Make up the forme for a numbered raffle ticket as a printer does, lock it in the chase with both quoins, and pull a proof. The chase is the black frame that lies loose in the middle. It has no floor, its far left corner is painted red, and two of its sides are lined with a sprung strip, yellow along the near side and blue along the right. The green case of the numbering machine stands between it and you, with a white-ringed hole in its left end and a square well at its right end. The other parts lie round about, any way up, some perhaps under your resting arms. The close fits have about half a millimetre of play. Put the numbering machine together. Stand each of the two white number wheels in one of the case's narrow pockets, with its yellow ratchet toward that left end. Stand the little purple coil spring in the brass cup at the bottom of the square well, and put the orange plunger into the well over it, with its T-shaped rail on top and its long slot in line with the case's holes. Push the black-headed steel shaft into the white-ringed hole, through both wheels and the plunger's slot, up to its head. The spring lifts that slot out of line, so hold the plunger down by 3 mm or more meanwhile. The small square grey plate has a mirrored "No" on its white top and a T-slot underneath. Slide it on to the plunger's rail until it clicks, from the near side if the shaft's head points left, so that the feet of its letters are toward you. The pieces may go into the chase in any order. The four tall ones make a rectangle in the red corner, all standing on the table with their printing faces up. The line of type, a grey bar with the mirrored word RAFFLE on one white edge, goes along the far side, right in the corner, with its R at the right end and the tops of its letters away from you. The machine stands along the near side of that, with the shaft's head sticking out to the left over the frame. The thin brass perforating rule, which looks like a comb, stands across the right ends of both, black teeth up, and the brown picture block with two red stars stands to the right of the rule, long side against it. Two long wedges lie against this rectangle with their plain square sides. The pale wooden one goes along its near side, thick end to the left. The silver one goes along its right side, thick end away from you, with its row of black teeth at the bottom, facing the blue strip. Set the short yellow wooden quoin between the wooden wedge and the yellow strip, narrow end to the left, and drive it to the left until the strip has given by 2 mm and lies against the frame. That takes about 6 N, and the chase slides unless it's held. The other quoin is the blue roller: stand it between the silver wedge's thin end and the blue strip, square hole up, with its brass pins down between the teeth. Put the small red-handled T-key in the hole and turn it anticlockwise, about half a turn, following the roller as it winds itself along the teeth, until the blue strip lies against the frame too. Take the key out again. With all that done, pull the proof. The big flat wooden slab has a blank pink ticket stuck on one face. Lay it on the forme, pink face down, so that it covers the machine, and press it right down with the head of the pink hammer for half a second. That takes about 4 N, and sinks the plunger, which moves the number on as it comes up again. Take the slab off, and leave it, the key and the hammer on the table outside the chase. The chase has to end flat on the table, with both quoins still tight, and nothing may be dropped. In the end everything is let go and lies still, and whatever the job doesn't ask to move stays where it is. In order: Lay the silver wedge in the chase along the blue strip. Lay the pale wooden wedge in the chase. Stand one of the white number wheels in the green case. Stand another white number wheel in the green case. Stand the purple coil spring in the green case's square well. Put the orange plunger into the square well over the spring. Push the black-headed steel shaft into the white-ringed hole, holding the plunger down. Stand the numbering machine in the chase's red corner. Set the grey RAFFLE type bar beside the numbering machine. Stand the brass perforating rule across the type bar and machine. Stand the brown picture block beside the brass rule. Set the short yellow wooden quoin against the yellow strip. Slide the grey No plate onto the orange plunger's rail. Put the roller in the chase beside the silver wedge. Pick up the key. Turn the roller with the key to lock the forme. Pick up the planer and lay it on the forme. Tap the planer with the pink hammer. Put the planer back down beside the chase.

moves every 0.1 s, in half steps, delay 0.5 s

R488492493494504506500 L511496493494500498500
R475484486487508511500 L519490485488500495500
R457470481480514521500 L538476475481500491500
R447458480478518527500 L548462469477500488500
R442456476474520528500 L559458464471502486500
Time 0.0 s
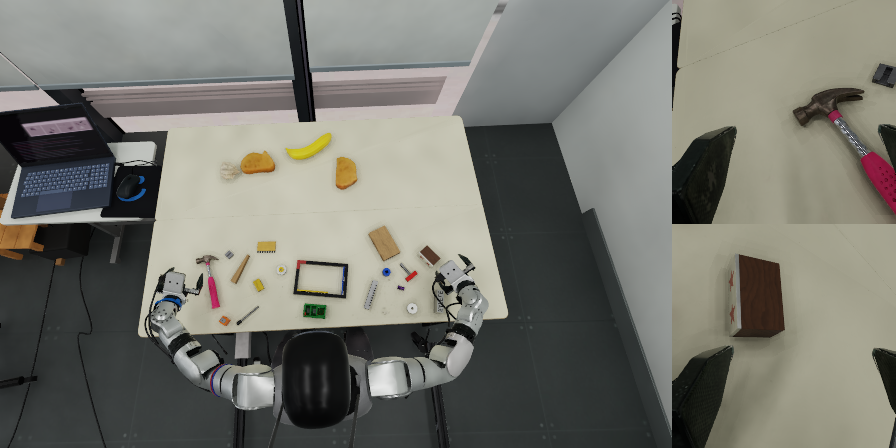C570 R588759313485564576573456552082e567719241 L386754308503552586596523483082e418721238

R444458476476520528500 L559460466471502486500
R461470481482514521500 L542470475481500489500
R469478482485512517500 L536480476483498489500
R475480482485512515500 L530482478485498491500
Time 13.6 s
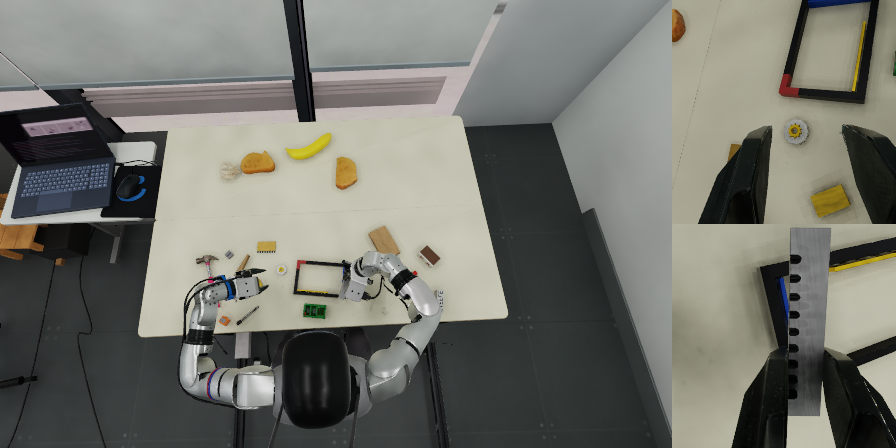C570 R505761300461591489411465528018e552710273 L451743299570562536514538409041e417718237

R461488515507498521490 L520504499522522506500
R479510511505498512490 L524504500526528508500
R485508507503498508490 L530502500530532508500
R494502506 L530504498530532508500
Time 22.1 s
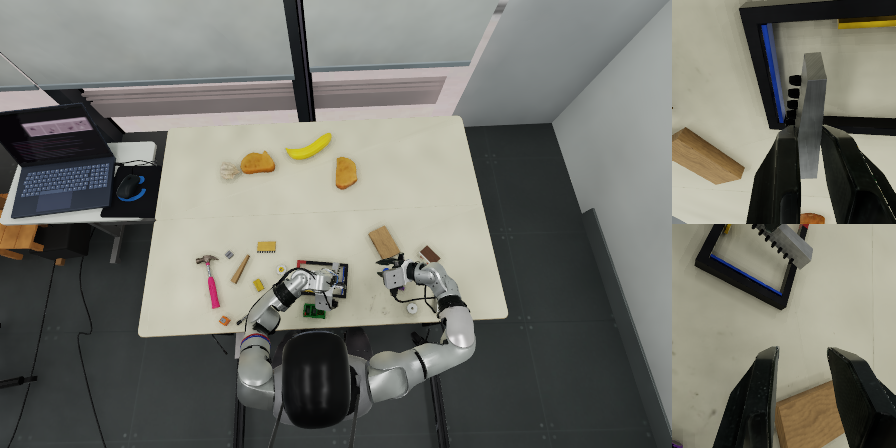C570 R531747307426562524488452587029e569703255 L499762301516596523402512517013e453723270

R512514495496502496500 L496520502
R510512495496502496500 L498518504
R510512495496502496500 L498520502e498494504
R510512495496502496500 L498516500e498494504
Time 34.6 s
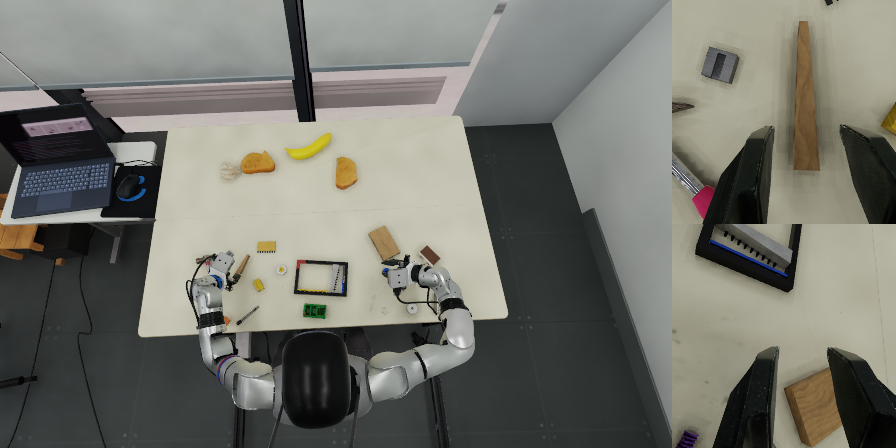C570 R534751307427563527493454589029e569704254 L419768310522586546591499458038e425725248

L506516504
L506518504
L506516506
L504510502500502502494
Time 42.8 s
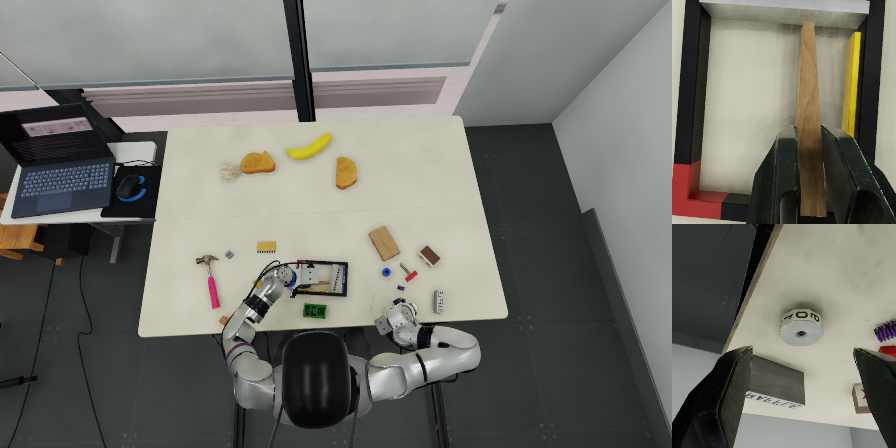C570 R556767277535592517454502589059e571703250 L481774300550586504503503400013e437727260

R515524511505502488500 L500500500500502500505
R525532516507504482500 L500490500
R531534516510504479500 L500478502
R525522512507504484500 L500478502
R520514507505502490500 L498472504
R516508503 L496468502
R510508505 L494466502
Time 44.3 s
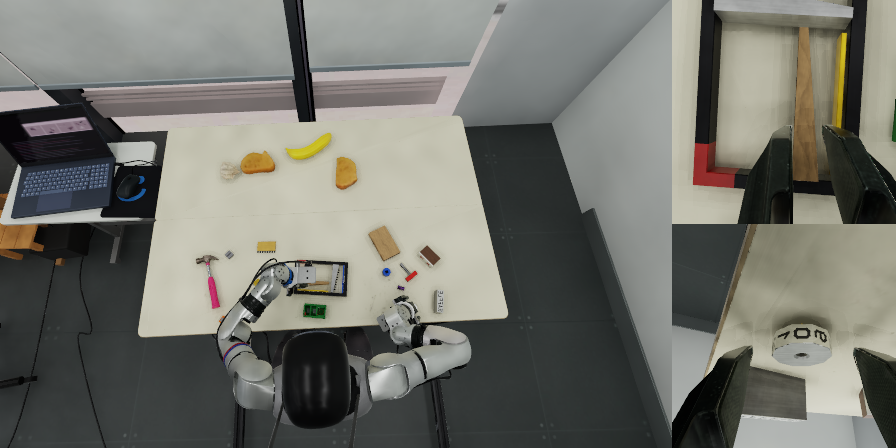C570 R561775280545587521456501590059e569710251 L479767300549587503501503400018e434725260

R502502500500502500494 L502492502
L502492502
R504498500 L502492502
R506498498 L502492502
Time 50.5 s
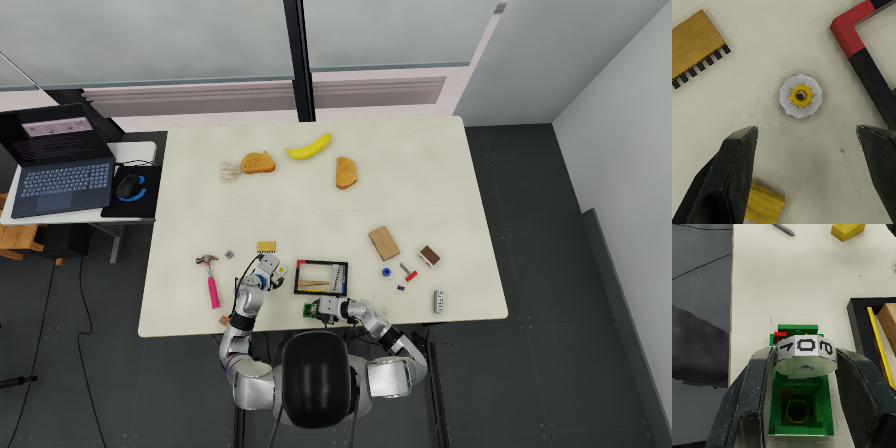C570 R480766278413550505507503600033e549736241 L452766308528586542584499446057e433731250

hold
hold
R500504500494500500490
R500508502490500499490
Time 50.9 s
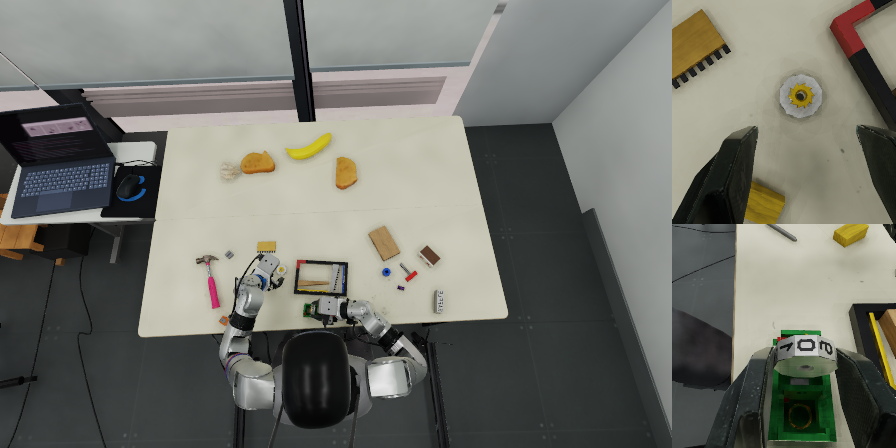C570 R480765278413549505507503600033e549736241 L452766308528586542584499446057e433731250

R502510504490500499490
R502508502494500502490
R500506502
R498504502
R500504500
hold
R504502500
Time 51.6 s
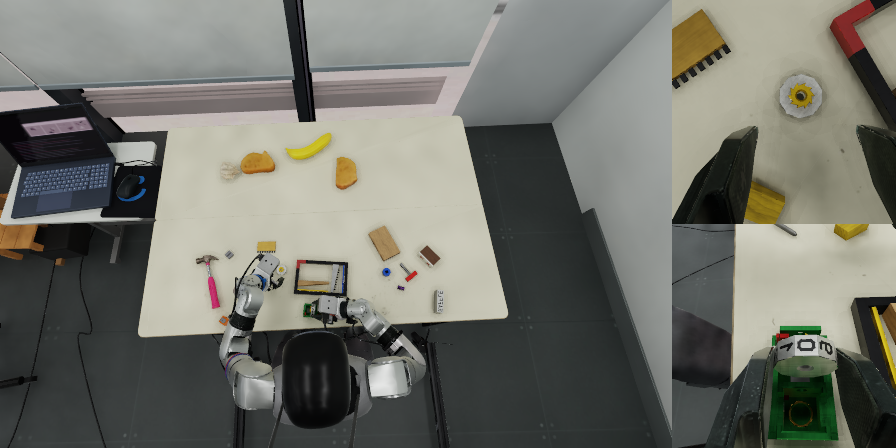C570 R480767278414550503508506600033e549737242 L452766308528586542584499446057e433731250

R506502500
R506500498
R510500501
R508502501
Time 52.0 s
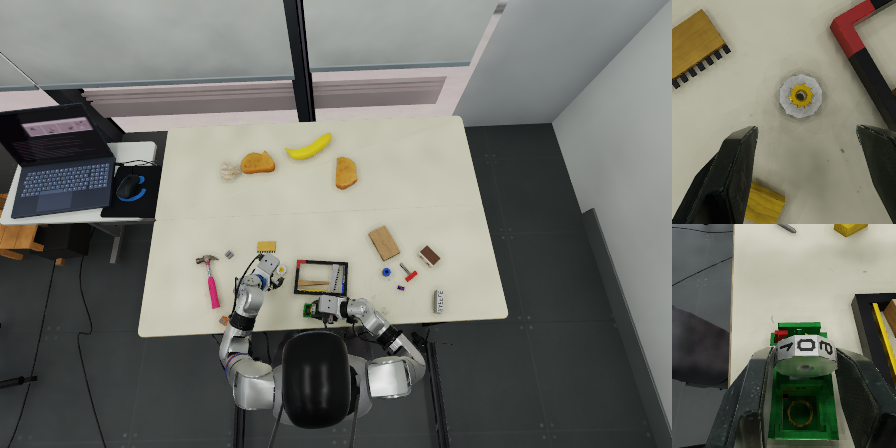C570 R480767278413549503507506600033e548737242 L452766308528586542584499446057e433731250

R504504500
R504508500
R504510498
R502512498
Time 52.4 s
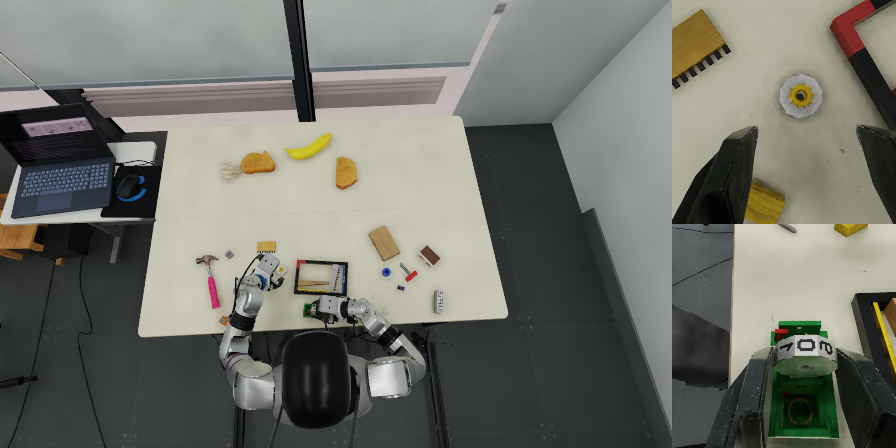C570 R481768278413549503507506600033e549737241 L452766308528586542584499446057e433731250

R502514498
R502516500
R500516500
R500514500
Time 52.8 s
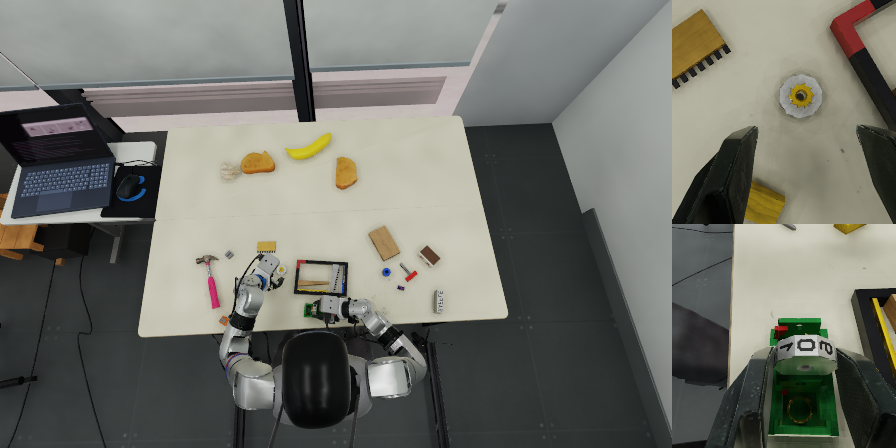C570 R481768278413549504507506600033e549737241 L452766308528586542584499446057e433731250

R500512500
R500508500
R500504500
hold
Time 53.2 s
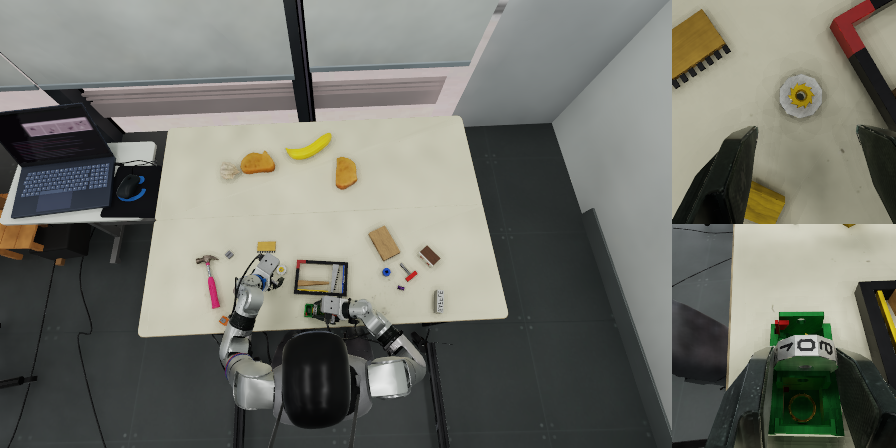C570 R481771278413549503507507599033e549737241 L452766308528586542584499446057e433731250

hold
R500502502500500500514 L506512506500502500500
R500502502500500500506 L509524513500504500500
R500490502 L511536521500508500500
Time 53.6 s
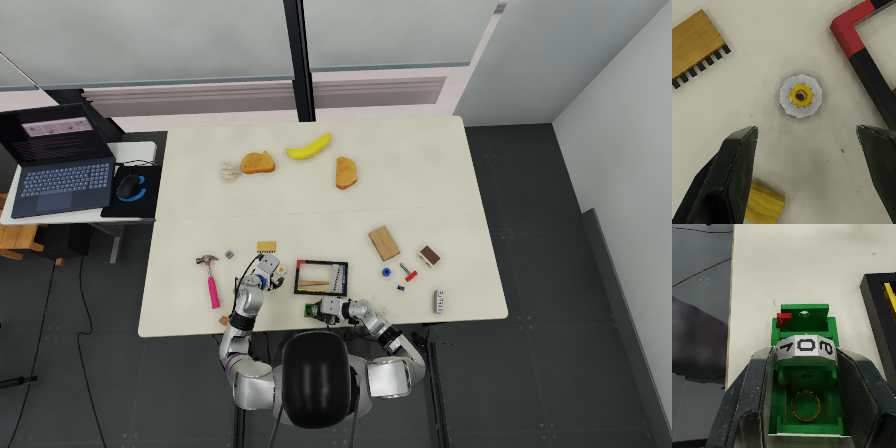C570 R481772278413548502507507599033e548737241 L452766308528586542584499446057e433731250

R500476500 L508538527502508502500
R504464500 L507528521502506502500
R508462503 L507518513
R508466503 L503508510
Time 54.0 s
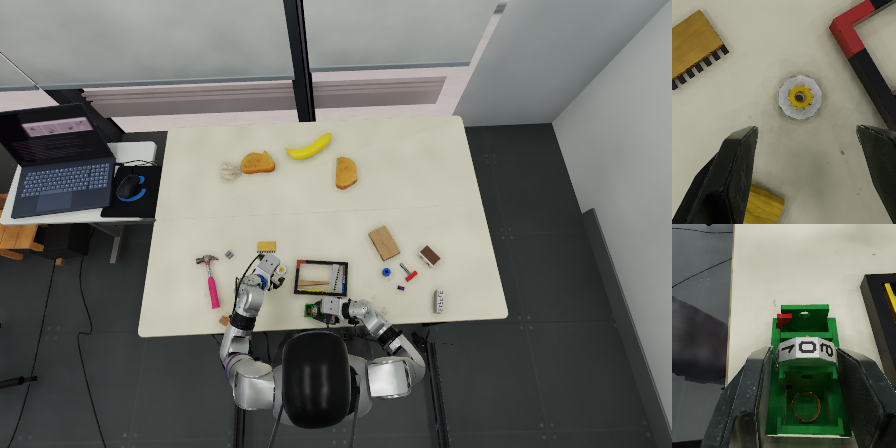C570 R481772278412548502507507599041e548737241 L453768308529586542584499445057e434732250

R508472501 L503506510
R506484500 L501502508
R506486500 L504502506
R508486501 L504502506
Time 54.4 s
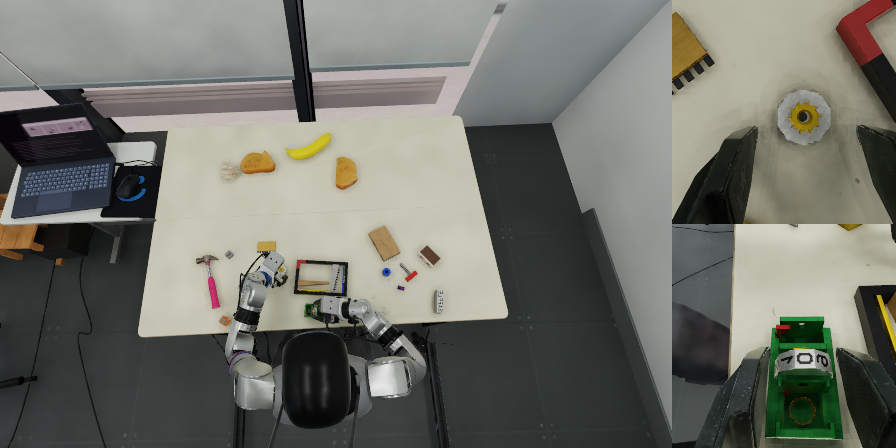C570 R482767278413549504507506600039e549736241 L454773311529587541582499443057e436732251

R510484501 L503502508
R512482499 L503504508
R510484499 L503502508
R508490499 L504500506502502500495
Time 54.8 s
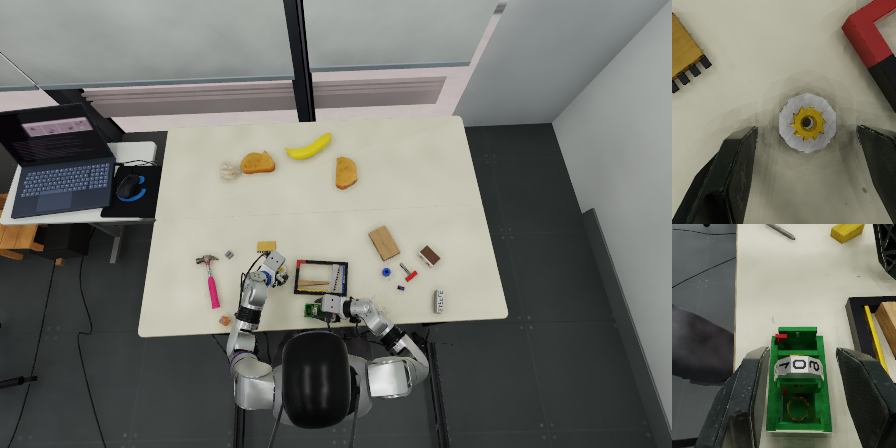C570 R482764278413549504507506600039e551736241 L455775312529587541582499443057e437733252

R504496500 L502498506502502500495
L504496504
L502496504
L504496504
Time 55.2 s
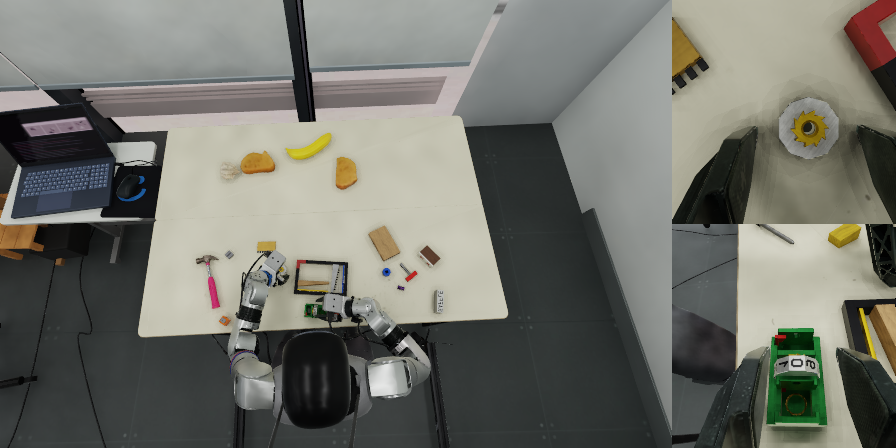C570 R484761278413549504507506600039e552735241 L455776312529587541582499443057e438733252

L502496502
L502498500500500500467
L500500500500500500467
L500500500500500500480
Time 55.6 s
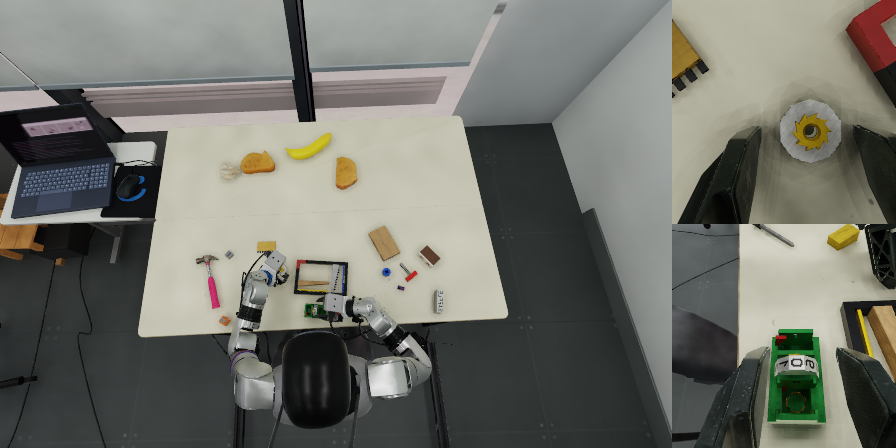C570 R484761278413549504507506600039e552735241 L455776313529586541582500442052e438733252

L502498502500500500489
L502498502500500500489
L500500500500500500489
hold
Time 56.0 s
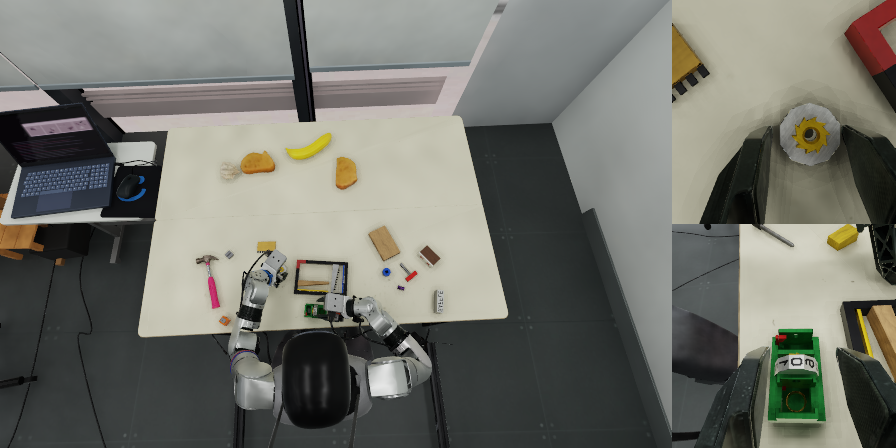C570 R484761279413549503507507600039e552735241 L455776313529586541582500442032e438733253

hold
hold
hold
R505490512508502495509 L500484500
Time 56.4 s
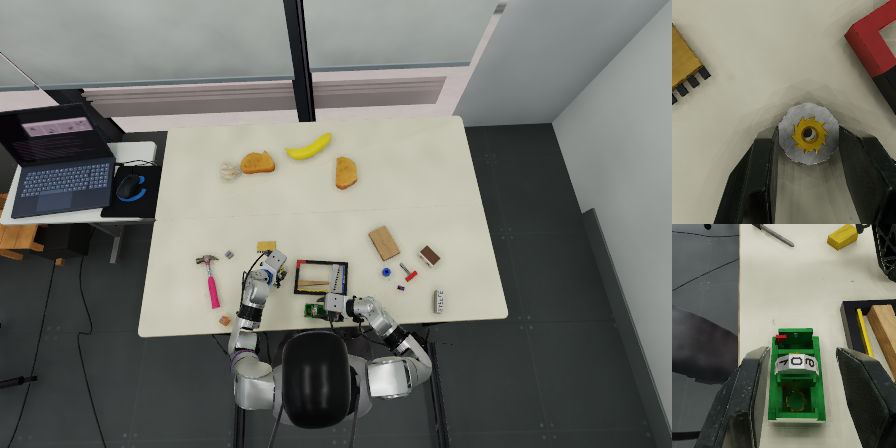C570 R484761278413549503507507600039e552735241 L455776313529586541582500442032e438732253

R510478525515504489509 L502466500
R515462543527508482506 L514450497497500486490
R520452558536510478500 L526442494496500472490
R524448564540512475500 L539448491495498458490
R526448564540514475500 L543454491495498452490
R526448564538514475500 L543460491495496452490
R527448566538514475500 L545464489494498449490
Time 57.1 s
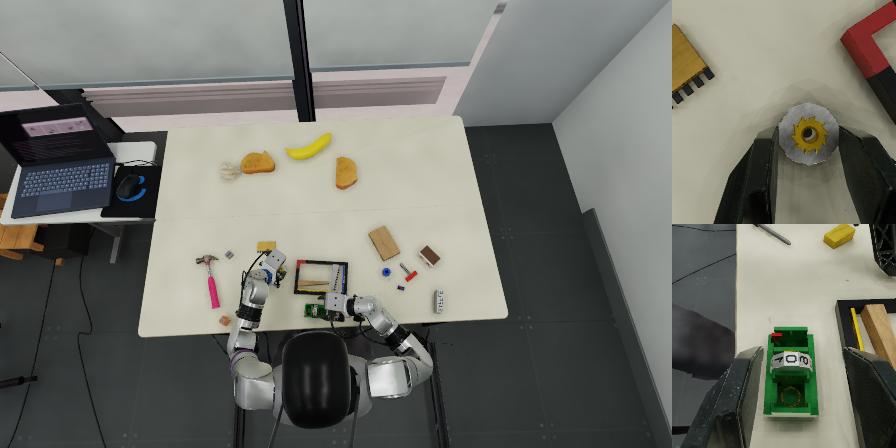C570 R485758281415552507509501600048e553733244 L456772313530586541582499442032e437732253

R524454558534512478500 L545464489494498449490
R523462548529512482500 L543462489494498449490
R514476531521508489500 L543464489494498449490
R509486521512506495500 L545464489492498449490
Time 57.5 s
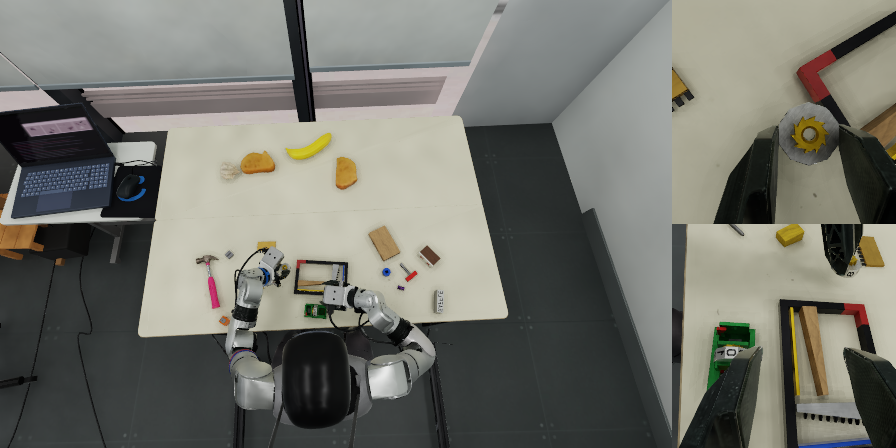C570 R489749291424561524513478597048e554730251 L462764311550577539579477444032e437732253

R503492514508504499500 L545464487492498449490
R503492512506504498500 L543462487492498449490
R503492512506502498500 L543462487494500449490
R503490512506502498500 L543462487494500449490
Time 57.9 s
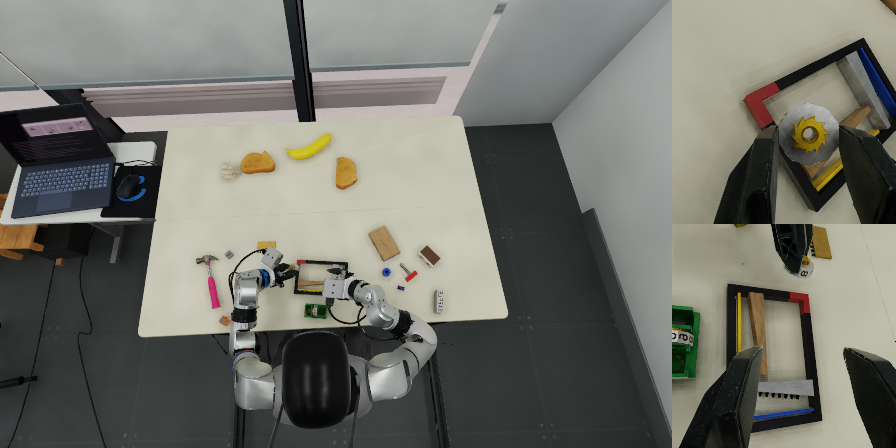C570 R493743299433564537514462591048e555727257 L469758310569561538570454446032e439733252

R501494510 L543462487494500449490
R502496506 L539462489493500451490
R502498504 L527472490496500466490
L525478490496502470490
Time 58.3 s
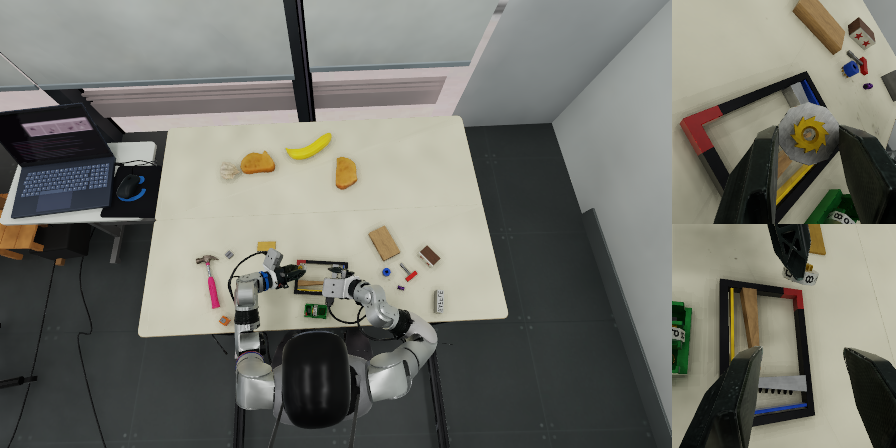C570 R493743299434564538514461591048e555727257 L477752308583541537555433450032e443736251

L527478490496502472490
L529476490498502470490
L523482492498502476490
L517494493499502482490
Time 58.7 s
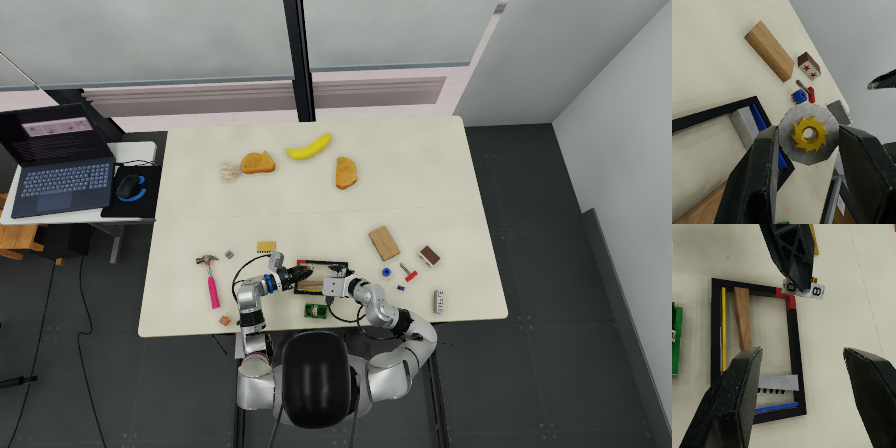C570 R493742300434564540514459590048e555726258 L482747307590519538537420453032e448737250

L515502493499504486490
L513508493501504488490
L513508493501504490490
L513506493501504492490
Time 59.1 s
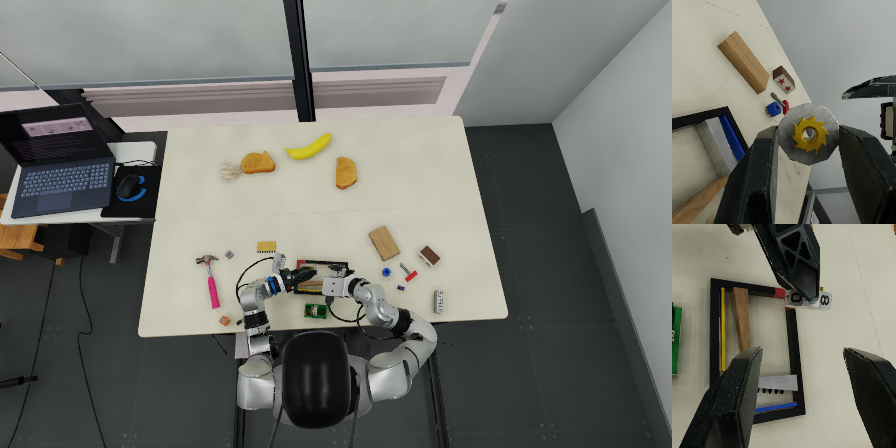C570 R493742300434564540514459590048e555726258 L486744306592508539526415455032e450738249

L513500493500504494490
L510496495500504494490
L510494495500504496490
L510494495500504496490
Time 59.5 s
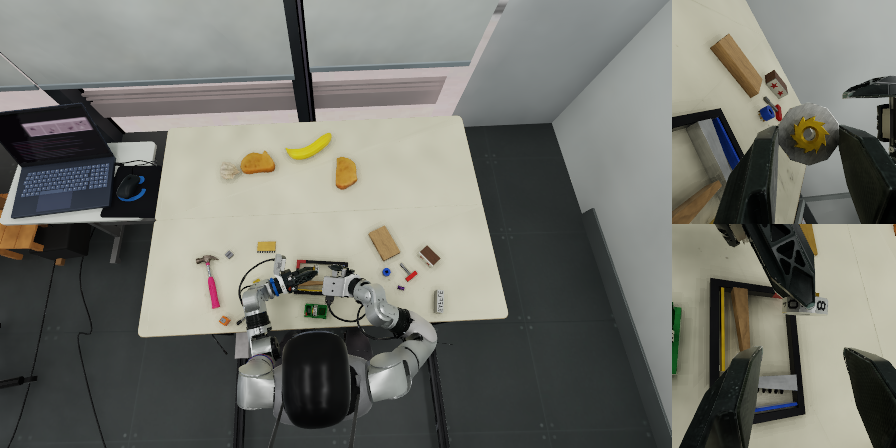C570 R493742300434564540514459590048e555726258 L486746306592504540523414455032e451739248

L510494495500504496490
L508494495
L504496496
hold
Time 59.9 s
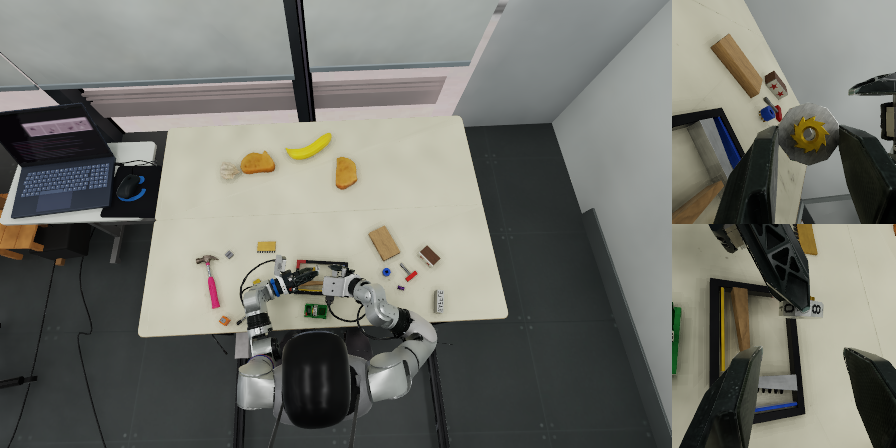C570 R493742300434564540514459590048e555726258 L486747306592503540522413455032e451739248

hold
hold
hold
R490506505500502502512
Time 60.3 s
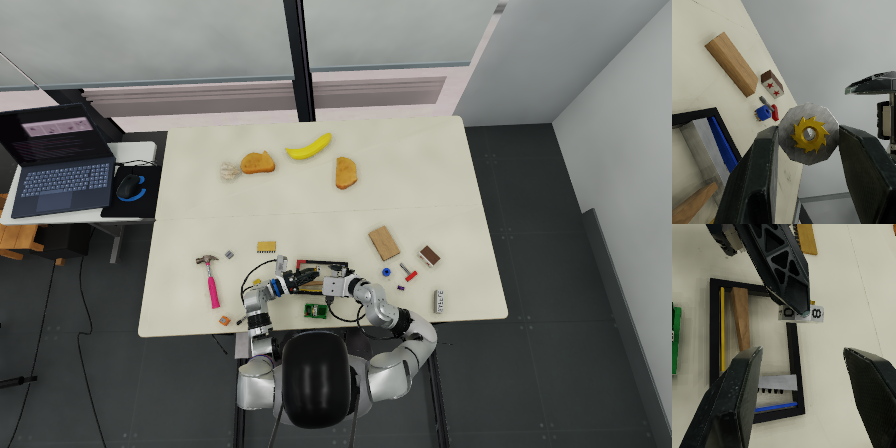C570 R493742300434564540514459590048e555726258 L487746305592501538520413455032e452739248

R477512512500506504512
R473518514500506504507
R479520513
R487514507
R485508507
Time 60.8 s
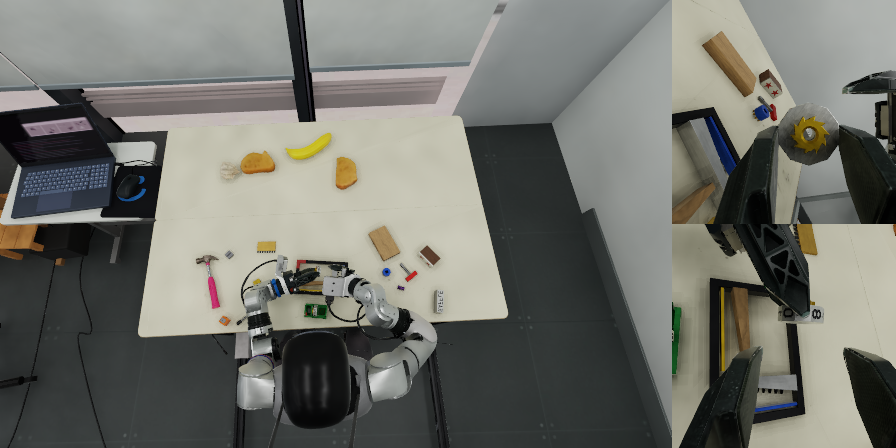C570 R493742301434564540515459590053e554727258 L487746305592501538520413455032e452739248

R485508507
R483510507
R485510507
R485510507
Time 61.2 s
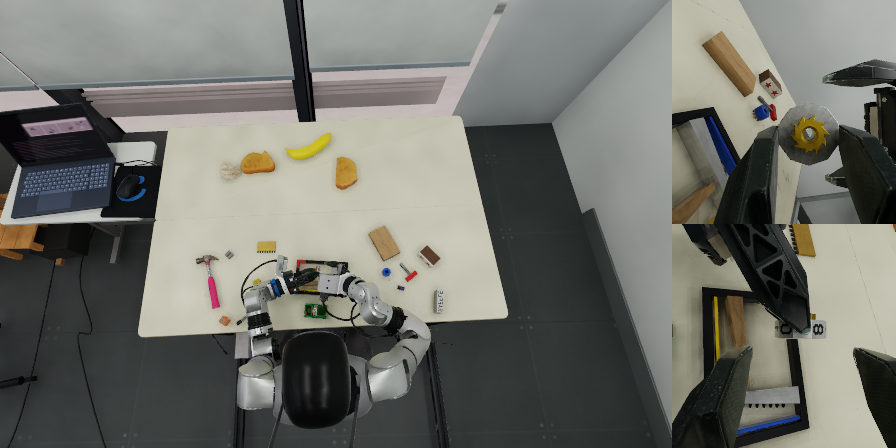C570 R489745303434563541518460590059e551728259 L487746305592501538520413455032e452739248

R485508507
R488506503
R492502501
R494498500
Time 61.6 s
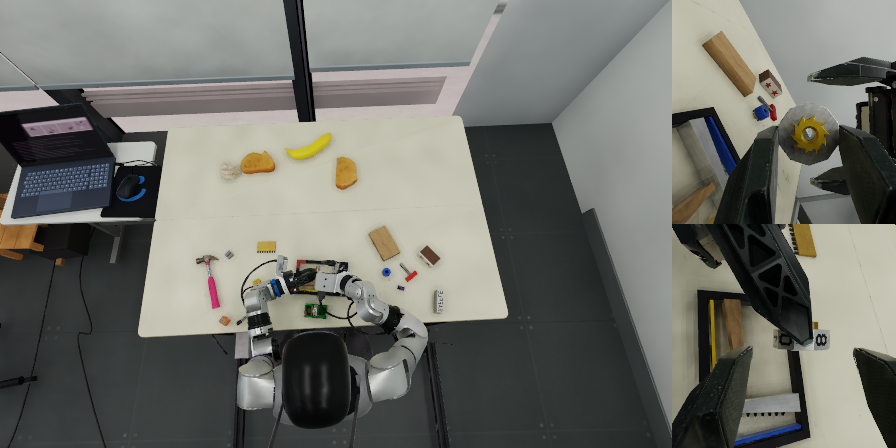C570 R487747304435563541518460590059e549729260 L487746305592501538520413455032e452739248

R494498500502498500463
R494498498502498500463
R494498498502500500476
R496496500502500502489
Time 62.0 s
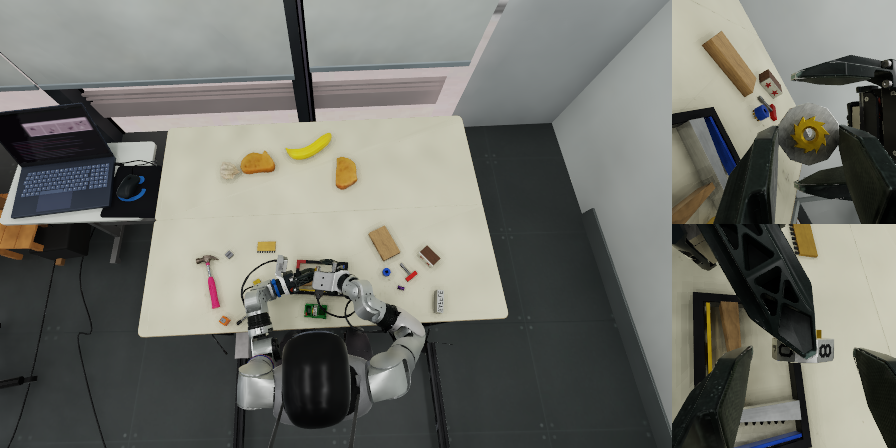C570 R486749305435563541518460590059e548729260 L487746305592501538520413455032e452739248

R498498500502500500489
R498498500502500502489
R496498500
hold
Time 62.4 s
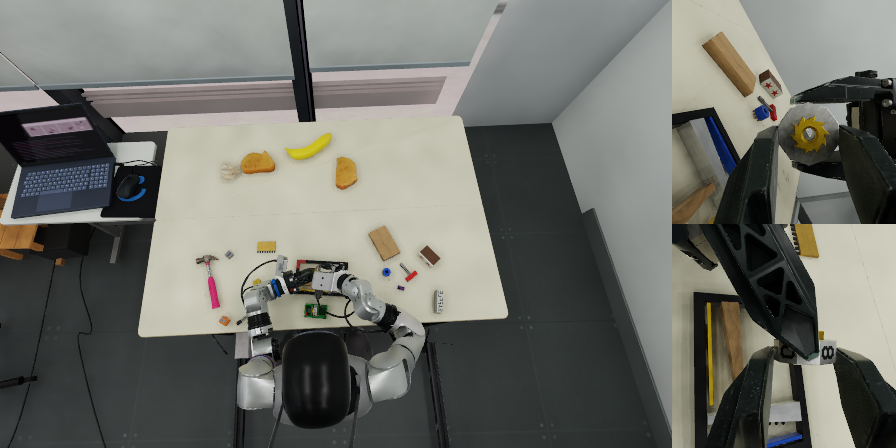C570 R486749305435564541518460590033e548729261 L487746305592501538520413454032e452739248

hold
hold
L502500500500500500514
L502500500500500500512
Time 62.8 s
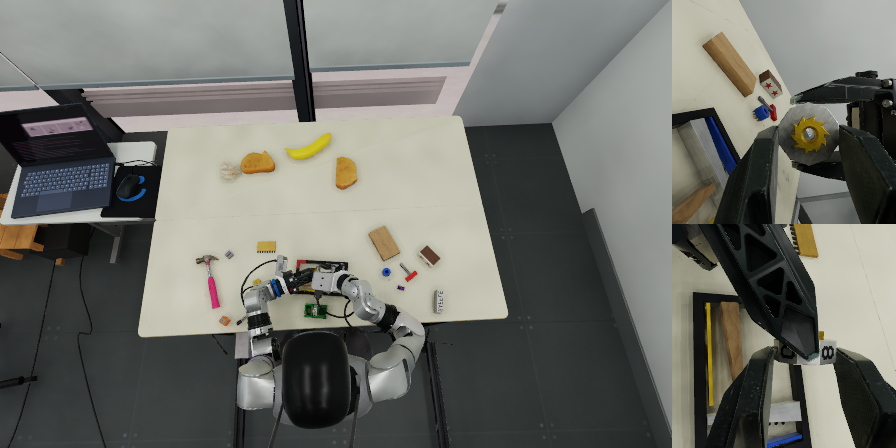C570 R486749305435563542518460590033e548729260 L487746305592501538520413454032e452739248

L486500495500500500508
R504504498 L470500492
R504504498 L457500485
R504502498 L451498483
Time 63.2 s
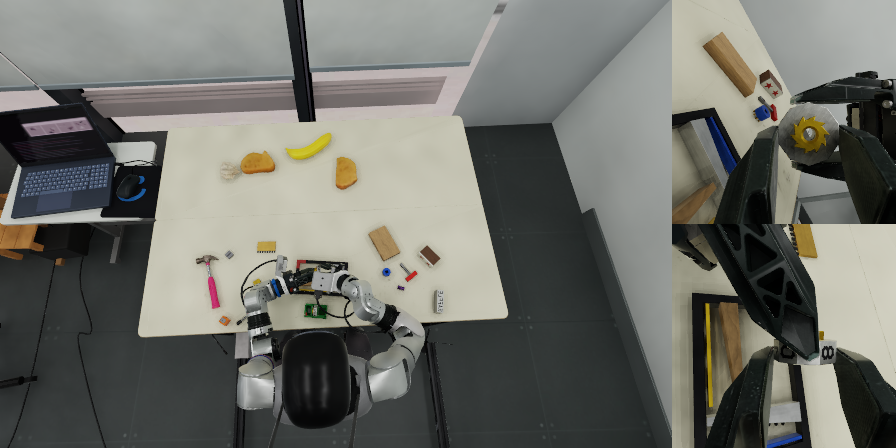C570 R485748305434562542518459589033e548730260 L487746305592501538520413455034e451739248

L445496486505496512500
L445494490510494525500
R497508486492498495490 L450492498513492537500e457490485
R492516471485498491490 L458494503513492541500e461490489
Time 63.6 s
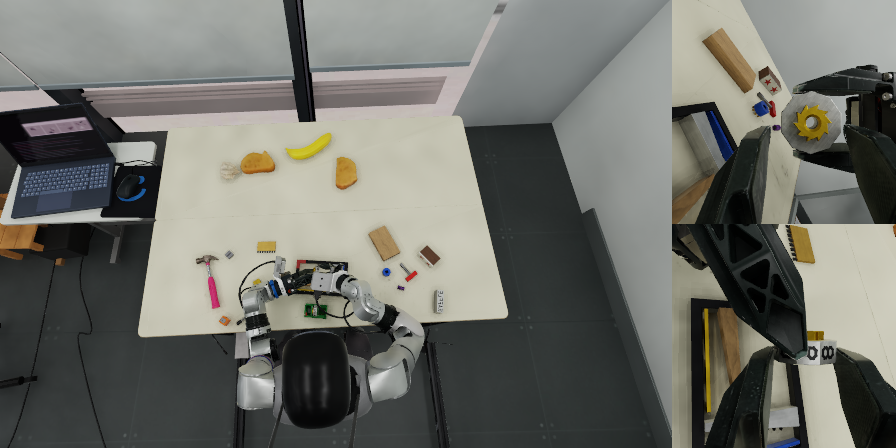C570 R485748305434562542518459589033e548730260 L484746303593501537519413455042e449739247

R482526447473496486490 L464492503513492541500
R477534430463496483490 L466494504513492539500
R475538422459496481490 L462496505513492541500
R480542420457496479490 L457498509513490545500
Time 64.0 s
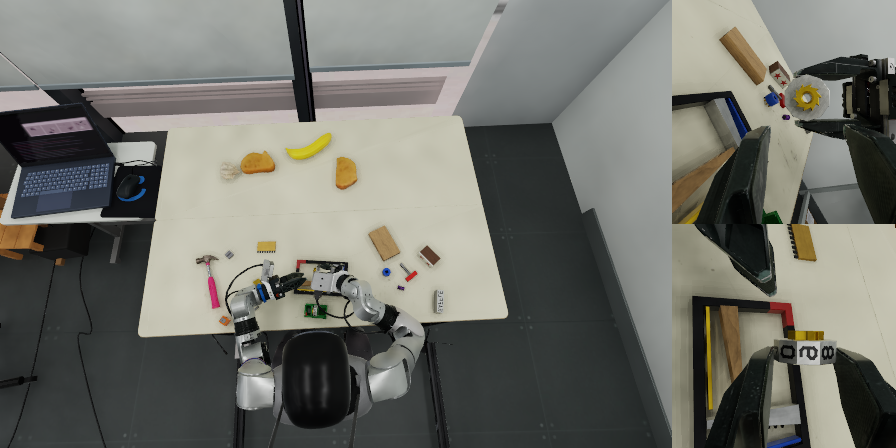C570 R485748304435563541518460590033e547730261 L475746301591512540531418452042e443738244

R479540422459496481490 L457500509511488543500
R485536433465496484490 L461498507511490537500
R490534447471496488490 L465498508510490531500
R494520466483498489490 L473500508507492521500
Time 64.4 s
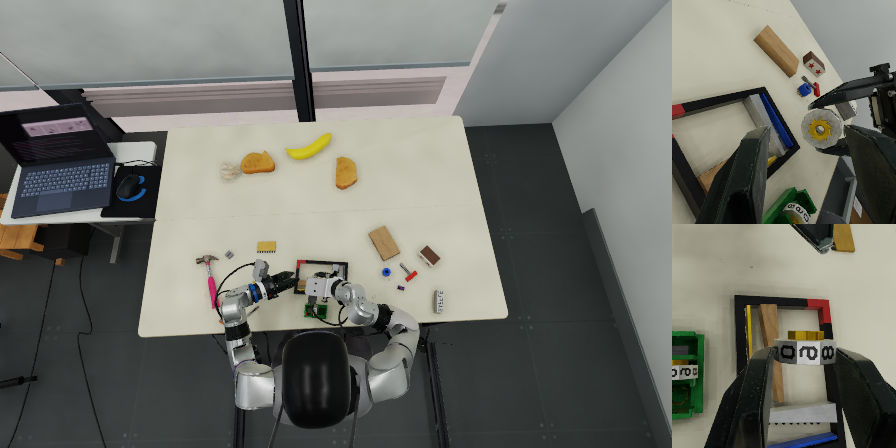C570 R482752295440575529514474596033e542730264 L470744301586528543549431447042e438737243

R497510482492498493490 L481502507501494512500
R495514482492500493490 L475506506503492516500
R493520479490500493490e475522478 L471506508506492523500
R493522483492502493490e476522476 L469506508508492525500
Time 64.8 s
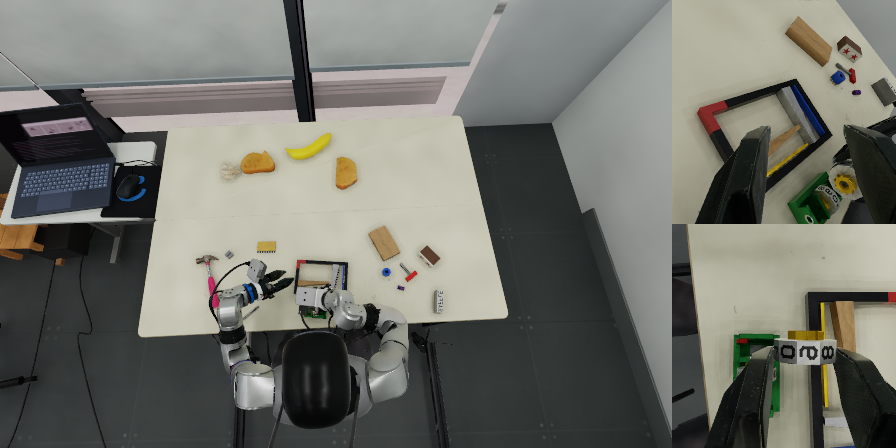C570 R479758284446584511510494599033e536730266 L466743302577542548564446445042e435735243

R498520496501502492490 L469508508507492521500
R500516494 L474506506505492516500
R497516492 L477510506503492512500
R496516494 L481514507503492508500
